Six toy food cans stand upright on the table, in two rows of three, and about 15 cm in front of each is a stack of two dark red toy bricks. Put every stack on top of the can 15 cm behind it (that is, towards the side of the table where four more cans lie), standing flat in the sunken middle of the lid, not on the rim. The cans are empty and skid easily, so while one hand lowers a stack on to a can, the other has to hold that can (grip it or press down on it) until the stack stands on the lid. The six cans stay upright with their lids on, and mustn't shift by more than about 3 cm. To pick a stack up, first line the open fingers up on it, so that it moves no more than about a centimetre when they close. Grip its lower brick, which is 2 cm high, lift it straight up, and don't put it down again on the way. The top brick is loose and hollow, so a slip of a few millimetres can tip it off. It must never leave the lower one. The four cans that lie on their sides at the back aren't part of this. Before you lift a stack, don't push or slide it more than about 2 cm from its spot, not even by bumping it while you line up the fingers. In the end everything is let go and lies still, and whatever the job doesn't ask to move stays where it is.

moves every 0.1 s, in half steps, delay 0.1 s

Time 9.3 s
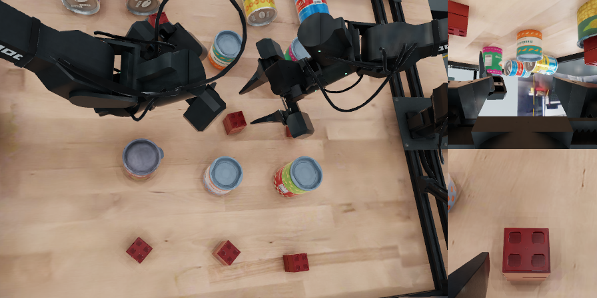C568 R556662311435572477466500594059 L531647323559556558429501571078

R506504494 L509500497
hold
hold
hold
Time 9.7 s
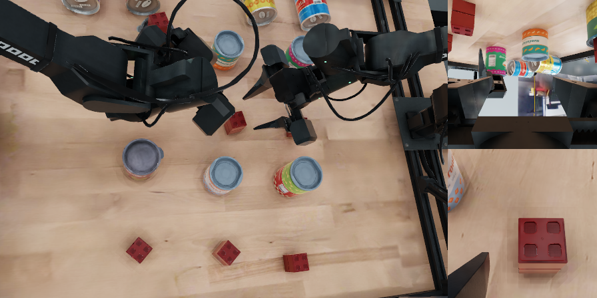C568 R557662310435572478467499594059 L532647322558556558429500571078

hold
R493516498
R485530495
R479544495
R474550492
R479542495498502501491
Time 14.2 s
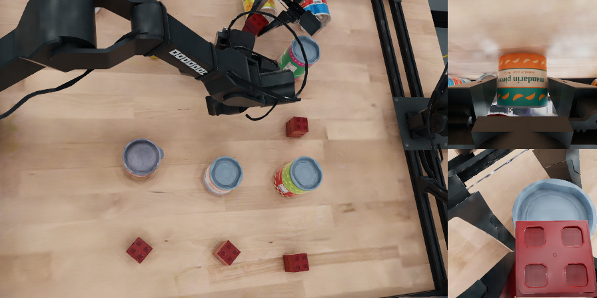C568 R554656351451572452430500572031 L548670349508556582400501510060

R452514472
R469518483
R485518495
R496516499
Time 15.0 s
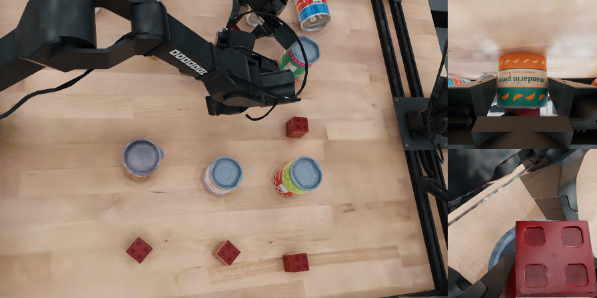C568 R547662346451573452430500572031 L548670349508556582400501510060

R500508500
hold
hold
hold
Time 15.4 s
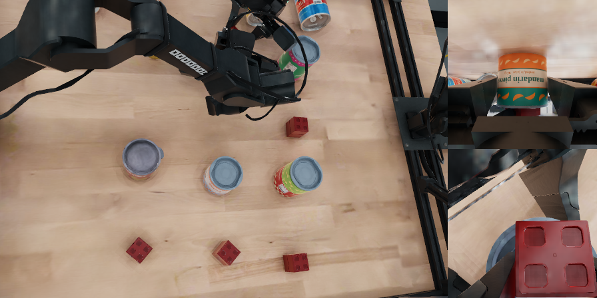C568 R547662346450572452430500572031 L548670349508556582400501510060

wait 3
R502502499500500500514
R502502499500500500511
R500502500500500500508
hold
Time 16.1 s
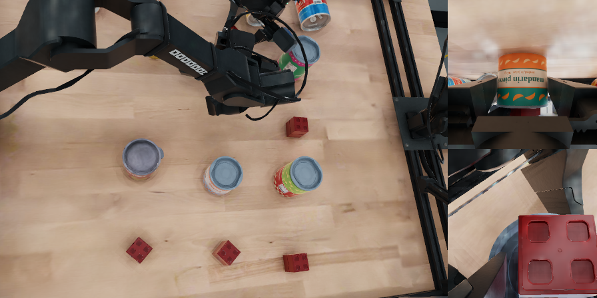C568 R547663346451573452430500572041 L548670349508556582400501510060

R498496501
hold
R506482506 L500500500500500500519
R513466512 L500500500500500500519
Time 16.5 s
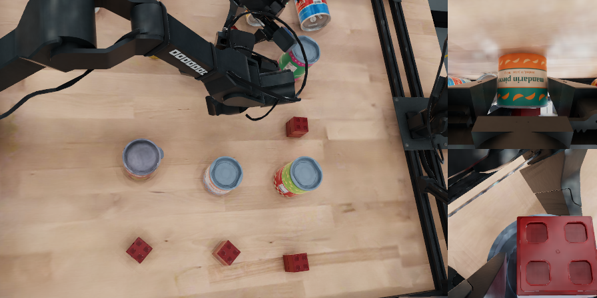C568 R547662347450573452430500572041 L548670349508556582400501510064

R522440520501500502513 L500500500500500500515
R528426524500500500513
R531420517500502500514 L497476484
R533422510500506500508 L495452468
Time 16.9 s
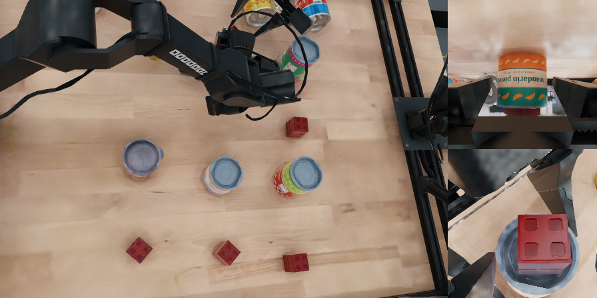C568 R552649351450572452431500572055 L548669349509557582400501510078

R544456480500518500500 L496414453
R555488453500528500500 L491394446
R561516434498534501500 L506396458498512501500
R563522431498536501500 L519414474496522501500
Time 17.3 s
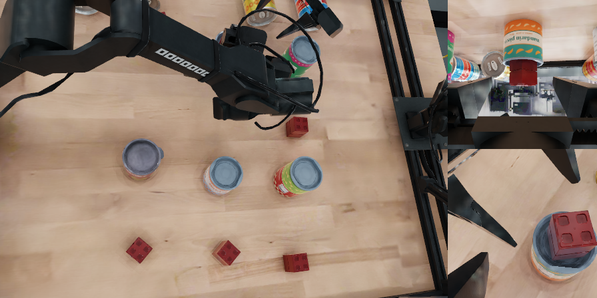C568 R562643343443572461444499583060 L547650339510557582401501512078

R561528427498536501500 L542448494496542501500
R559532428500536500500 L558470503494556502500
R558534429500534500500 L568490512495562504500
R558534431498536501500 L569496514495562504500
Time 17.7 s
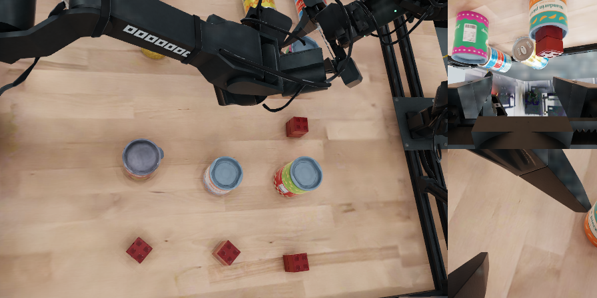C568 R574649328435572477466499594060 L558643339536561571411500545078

R560538430498536501500 L567506515496564506500
R558538429498536501500 L569508514496564506500
R552540437499532498500 L567516515498562507500
R545540448500528500500 L564518513498560507500
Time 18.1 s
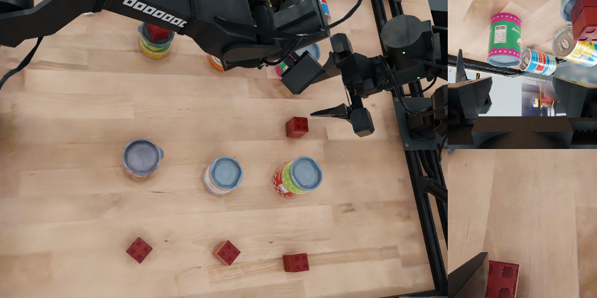C568 R586656314431572493489500599060 L571645342560565547438501578078

R530536466500518500500 L548528511498546505500
R518532479498512501500 L534532505499532503500
R507516491 L516524503499514503500
R503506497 L506506498
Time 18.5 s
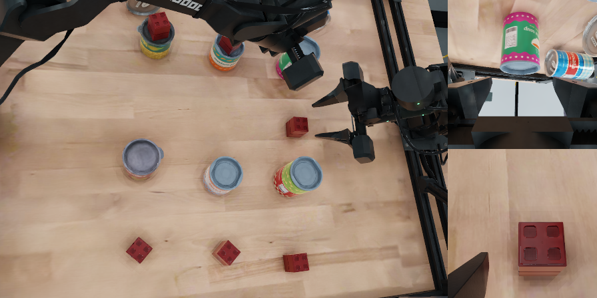C568 R590662309431572499498500600060 L579650344568567530459501591078

hold
hold
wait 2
R492514501
R485530499
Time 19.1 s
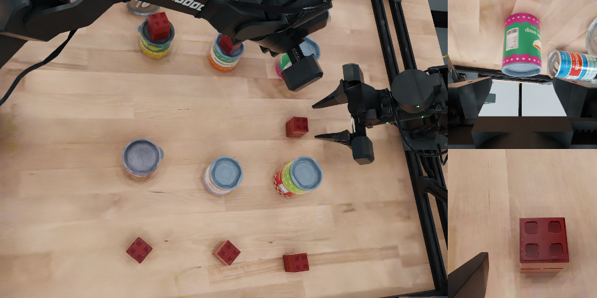C568 R590663309431572499499500600060 L579650343568567530459501591078

R479544501
R475552500
R477542502500498500490
R485530501500498500490
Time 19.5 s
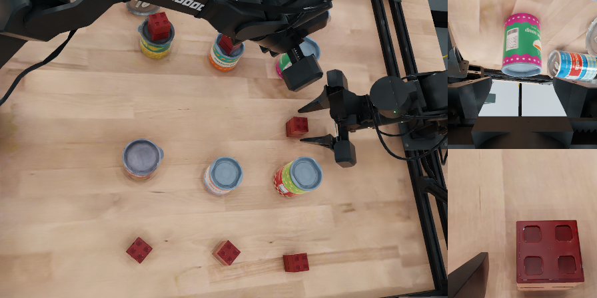C568 R585672309431572499499500600057 L579650343568567530459501591078

R494516500500500500460
R500506500500500500465
R500502500502500499477
R501502502502500499486
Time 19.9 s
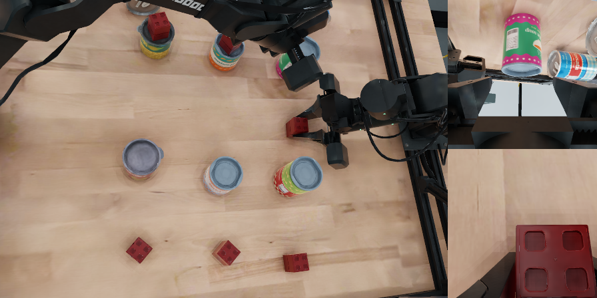C568 R584674309431572499498500600031 L579650343568567530459501591078

R500502500500500500486
R502502499500500500486
R502480499
R503458501
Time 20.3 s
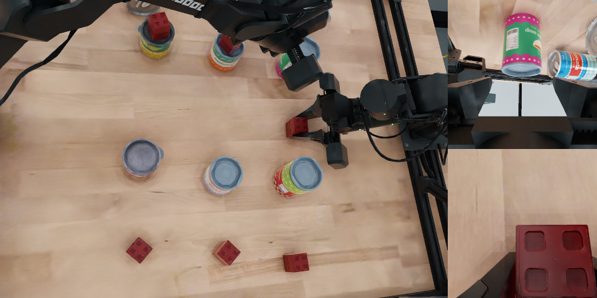C568 R584673309430572499498499600031 L579650343568567530459501591078

R505428513500498500490
R509412526500496500490
R523420558500488500490
R535436581501484502490
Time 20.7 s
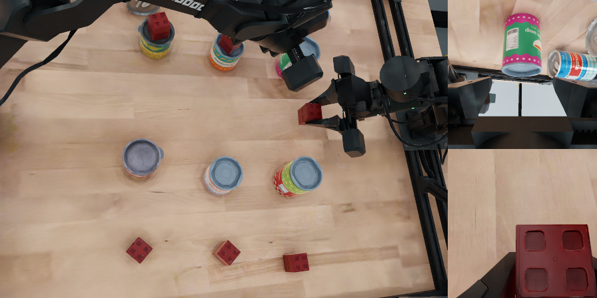C568 R588657318431573496494500600031 L579650343568567530459501591078

R540448596501480502490 L510518505
R541452598501480502490 L519534510
R540460596503482501490 L531552515
R539470592503482501490 L538558518
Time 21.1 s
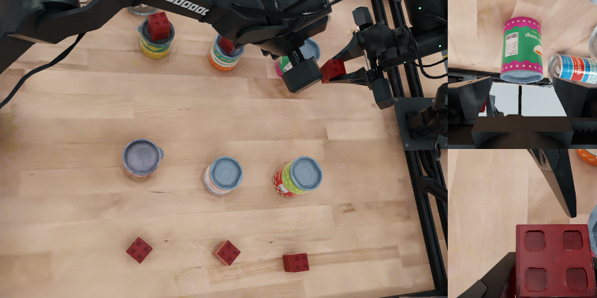C568 R595649335432572488482499598031 L582656345567568530459501591078

R528492568500486500490 L534548513
R518508545501490502490 L523534511
R507510519 L513514506501500497475
R501502508 L504504501502500499475
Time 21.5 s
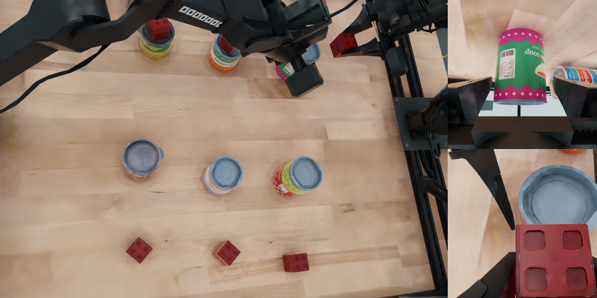C568 R600649346433572484475499597031 L587664347568567530459501591070

R498498501 L500500500500500500484
L500498500500502500491
L500500500500500500491
L500500500500500500491
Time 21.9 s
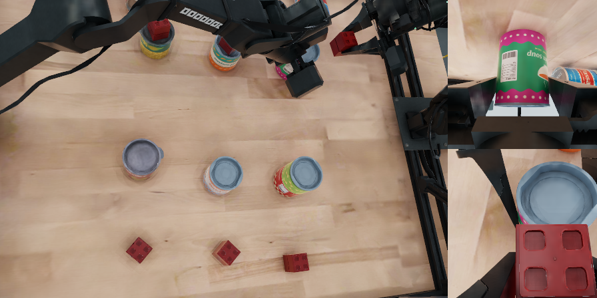C568 R600649346433572483475499597031 L587664347568567530459501591063

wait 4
R480500498
R460500499
R439502500
R429504502
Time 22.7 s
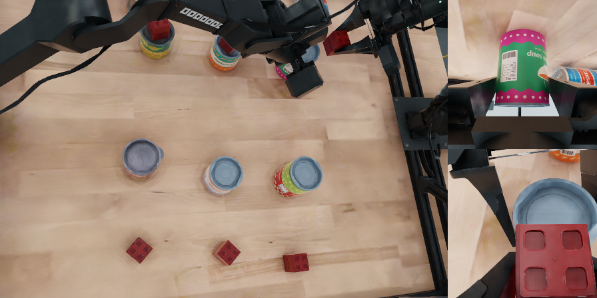C568 R593649346433572483475499597031 L587664347568567530459501591063

R442512499
R460514501
R483518500
R496516499
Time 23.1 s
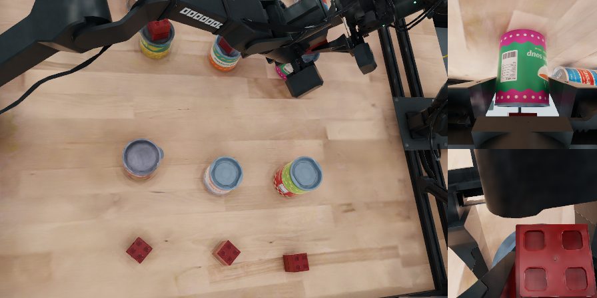C568 R584651346433572484475499597031 L587664347568567530459501591063

R500516500
R500514500
R500514500
R500514500
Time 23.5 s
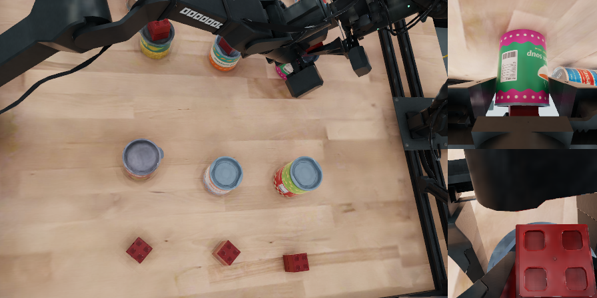C568 R584654346433572484475499597031 L587664347568567530459501591063

R500508500
R502504499
R502504499
R502504499
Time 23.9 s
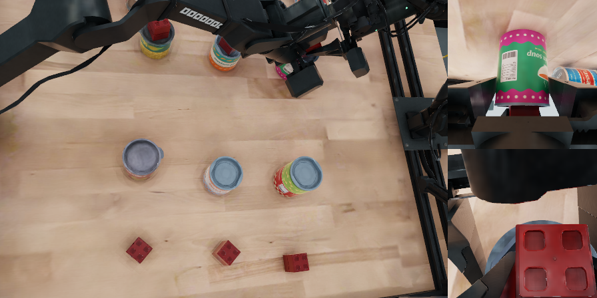C568 R584655346432572484475499597031 L587664347568567530459501591063

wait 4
R502502499499500498514
R502502499499500498510
R500502500500500500507
hold
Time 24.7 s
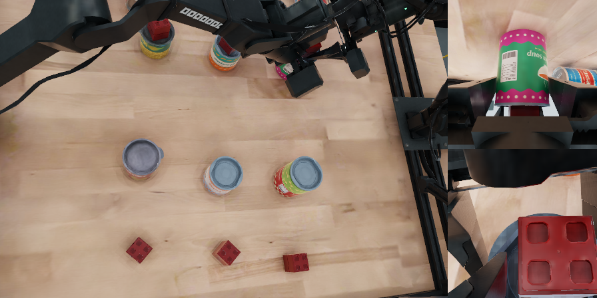C568 R584656346433573483476500597040 L587664347568567530459501591063

hold
hold
R507480502 L500500500500500500517
R517464505 L500500500500500500517
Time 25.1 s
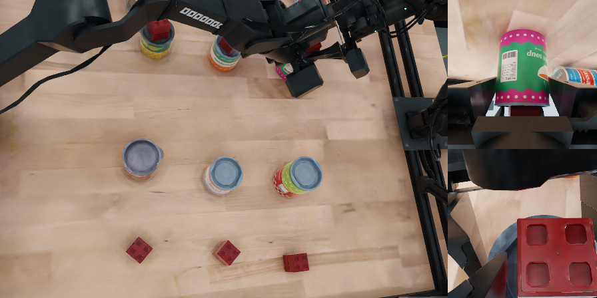C568 R584654346433572484476500597040 L587664347568567530459501591066

R528440507500500500514 L500500500500500500513
R534426507500500500514
R523424492499498503535 L485474495
R506430475498496505527 L470450487
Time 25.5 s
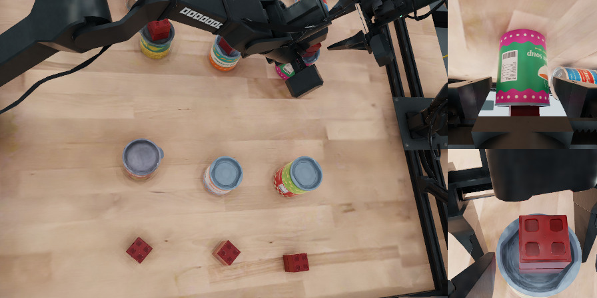C568 R590639346432572483475500597070 L585661347568567530459501591078

R476462445497492510516 L450422471500500500481
R454488425496490514500 L435412459500498500481
R442506414495490515500 L423448427499492503488
R441508417496490514500 L419488402496486506500
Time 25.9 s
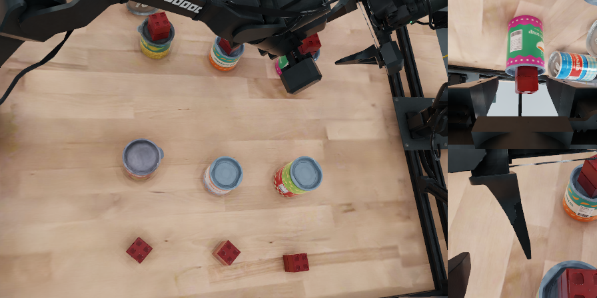C568 R582636333428566477469500595079 L574647339567567531457501590060

R441512417496490512500 L416516388494484508500
R441514417494490513500 L416516390496484508500
R441514417494490513500 L417516391496484506500
R441514417494490513500 L416518390494484506500
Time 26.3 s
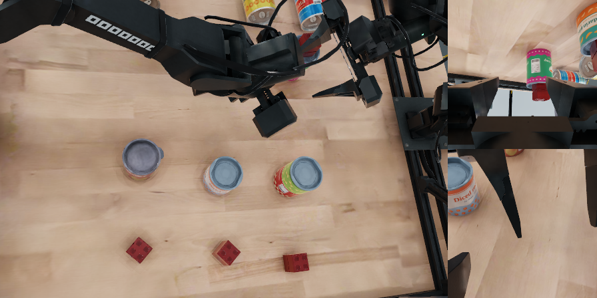C568 R570639316425558469462500593079 L557650315559572536448500585060

R441514417494490513500 L418518389494484506500
R441516417494490513500 L418518389496484508500
R441514417494490513500 L418520389496484506500
R441514417494490513500 L416520390494484506500
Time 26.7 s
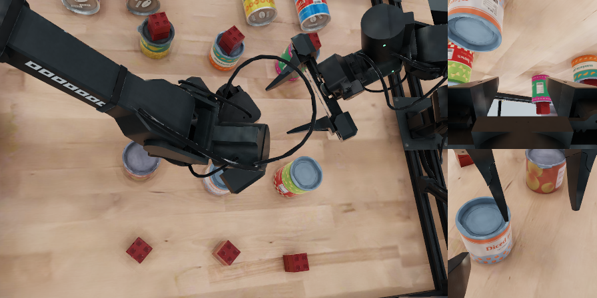C568 R558643300423551462456499590079 L541653293552576540439500579060

R441514417494490513500 L416520390494484506500
R441516417494490513500 L418518387494484506500
R440514419494492513500 L420518388496484506500
R440514419491492512500 L420518388494484506500
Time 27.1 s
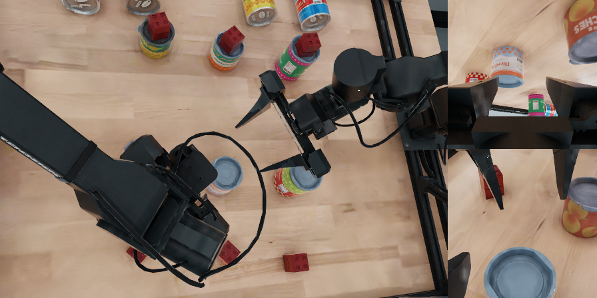C568 R546646283421542455450499586079 L524657270544579543430500572060

R444514424491490512500 L420518388493484505500
R447514428493490511500 L421518390493486505500
R459510444494494508500 L438514414495488504500
R470506458496496506500 L451510433497490503500
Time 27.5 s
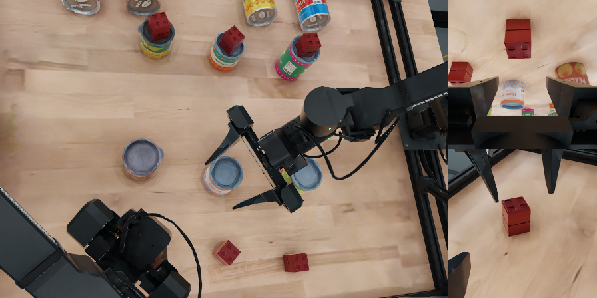C568 R536649269422534448444499583079 L509661249537582544423500564060

R484504480 L476506468499494503500
R495500493 L492502488
hold
hold
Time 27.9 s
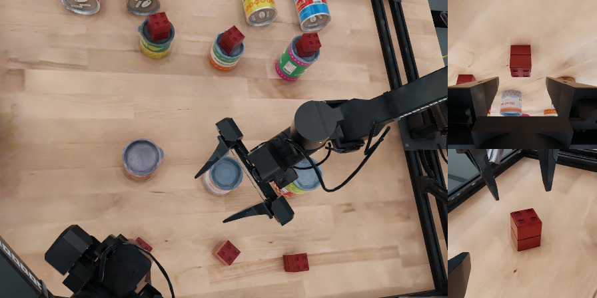C568 R534650266422533447444499583079 L506661245535582545422500562060

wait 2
L506516504
L510532509
L514550514
L516558516
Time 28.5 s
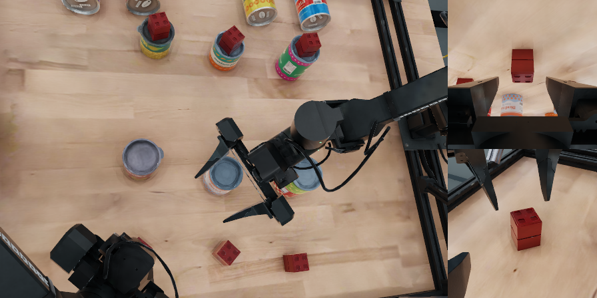C568 R534650266422533447444499583079 L508667246535583544422500562060

L513548512502500499489
L510532509499500498489
L504514505500500500460
L501506502500500500465
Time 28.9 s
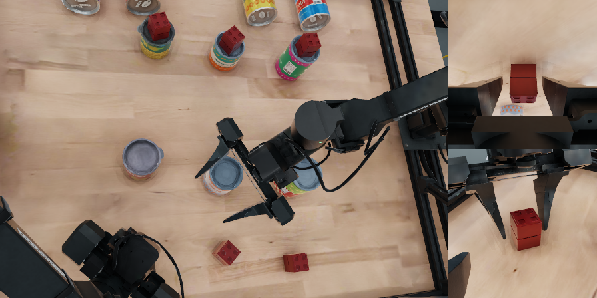C568 R534650266422533447444500583079 L510674248535582544421501562038

L500500500500500500478
L498502501500500500486
L499502503500500500486
L499500503500500500486
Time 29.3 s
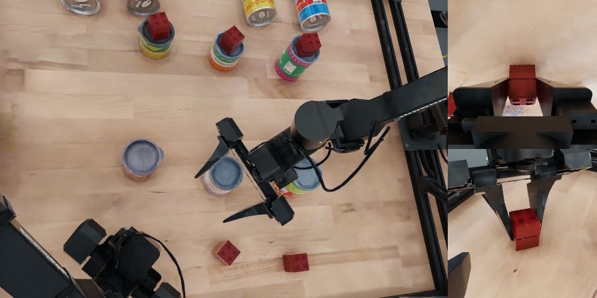C568 R534650266422533447444500583079 L510674249535582544421501562030

R483492519504508494500 L498480501
R470482534508516487500 L498460501
R447474561513530476500 L497434510500504500490
R432472579515538469500 L497420520500508500490
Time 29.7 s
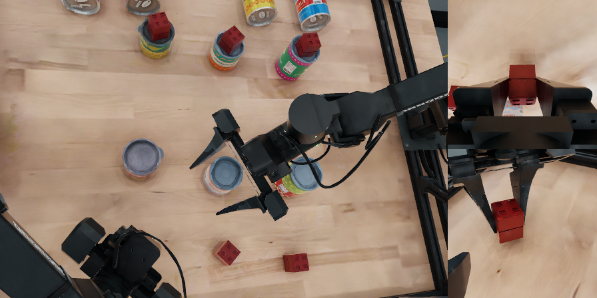C568 R529647272420542457452500588079 L510667249536583544422501562030

R428488578514538467500 L488432557500520500490
R430508571510534469500 L483452589502532499490
R443556542505520479500 L479472607502540499490
R454590519502512489500 L478474605501542497490
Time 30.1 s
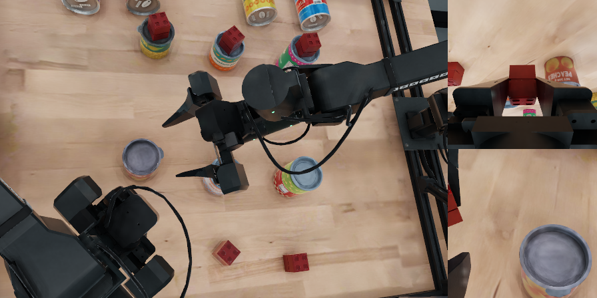C568 R515648287423560480474500597079 L506656264543583536436500576030

R460608499502504495500 L477486604501540497490
R461602492 L479492597501536497490
R468572492 L484508569500526500490
R474548492 L492518543500516500490
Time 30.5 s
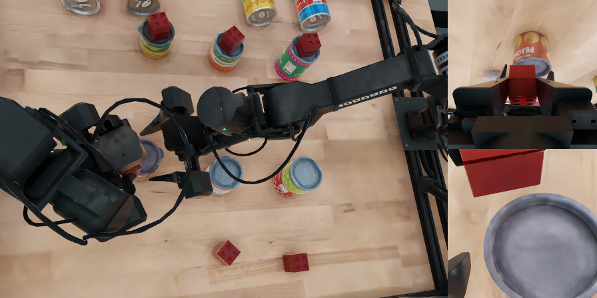C568 R508669286424563481476500597079 L502654283551582525457499590030

R484520497499500503472 L497514516499508498490
R496508499500500500472 L500504506
R501502502500500500482
R500500500500500500491
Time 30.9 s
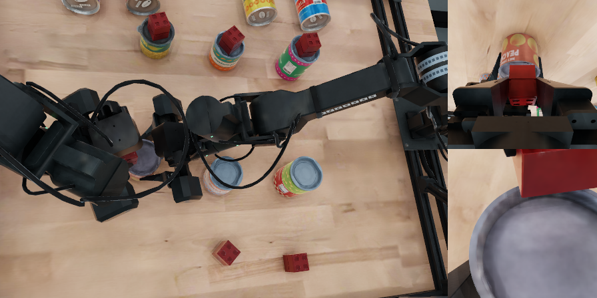C568 R506671285424562481476500597061 L502656285552582523459500591030

R500502500500500500491
R498500501500500500491
hold
hold
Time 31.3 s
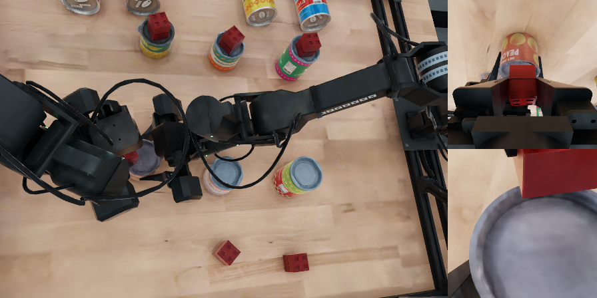C568 R506671285424562481476500597061 L502656285552582523459501591030

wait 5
L517502505
L533502510
L535508509
L527514505
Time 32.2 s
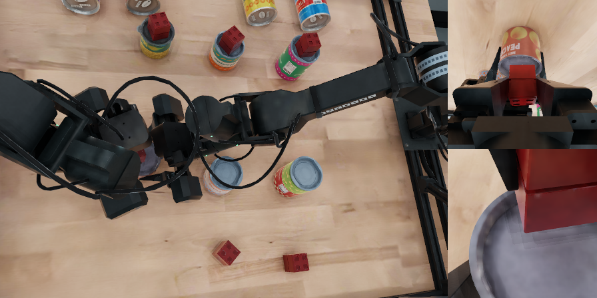C568 R506671285424562481476500597061 L506657286552582523459501591030

L516514503
L504514501
L500516500
L500516500
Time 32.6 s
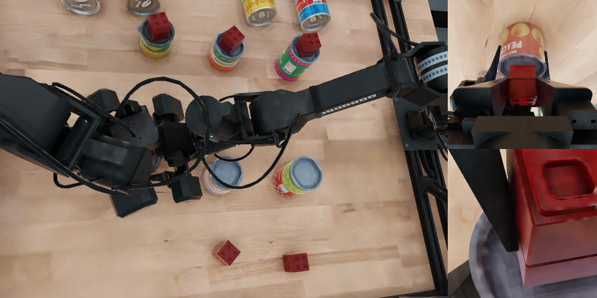C568 R506671285424562481476500597061 L508660287552582523459501591030

L500514500
L498512501
L498508501
L500504500
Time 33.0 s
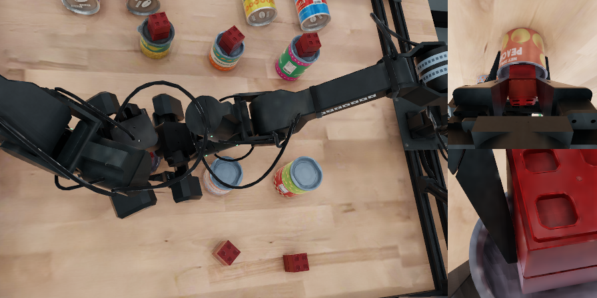C568 R506671285424562481476500597061 L508662287553582523459501591030

L498504501
hold
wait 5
L498504501501500502514
L500502500501500502511
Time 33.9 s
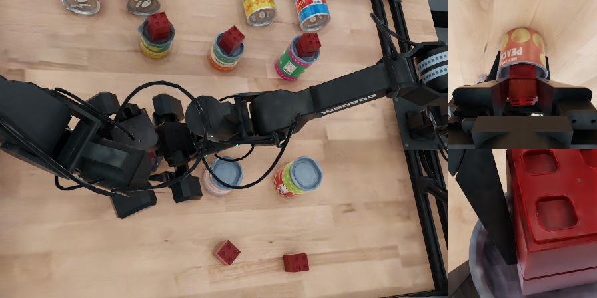C568 R506671285424562481476500597061 L508662287553582523459501591032

L500504500501500502508
hold
hold
hold
R500500500500500500520 L495488498
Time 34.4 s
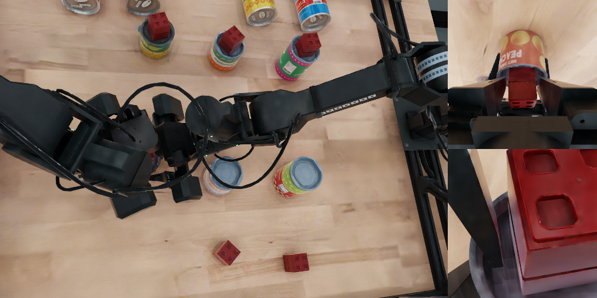C568 R506671285424562481476500597061 L508662287552582523459500591041

R501500502500500500520 L490476497
R500500500500500500515 L485462493500500500513
L482452491500498500513
R514478504 L478440491500498500508
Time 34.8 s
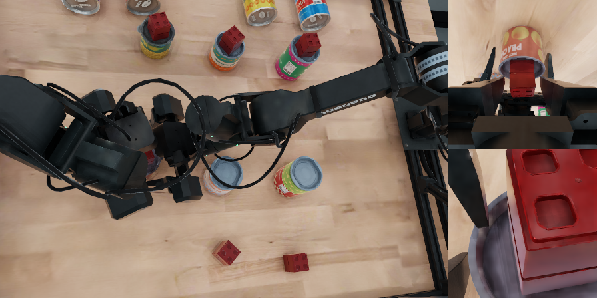C568 R506671285424562481476500597079 L506656285552582523459500591052

R530458506 L473432490
R548430511 L481444488501504496526
R560414515 L490460482504508492526
R566442487503488490481 L499480479505512485516
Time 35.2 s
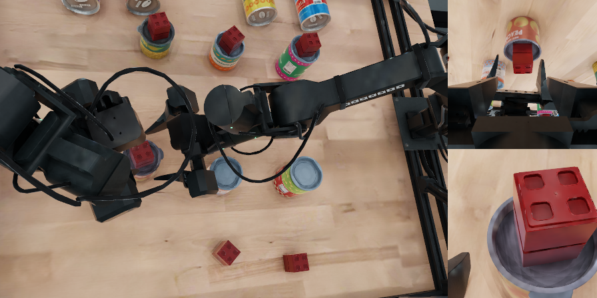C568 R515659287424562481476500597079 L502645283554581522461501592077

R563478456506478481481 L504488475506514481500
R573506423512466473488 L509496471507518478500
R580512408515460469500 L512498468508522474500
R582516401517456469500 L514500467507522472500
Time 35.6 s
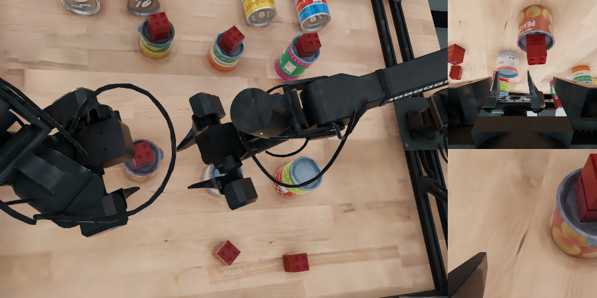C568 R529656275440575471456499590061 L503643277568571518473501596078

R581520399518456468500 L514502467507522472500
R577520405520458472500 L513504470506520475500
R574522410522460473500 L513504472504518475500
R556518431519470481500 L511504477502514480500
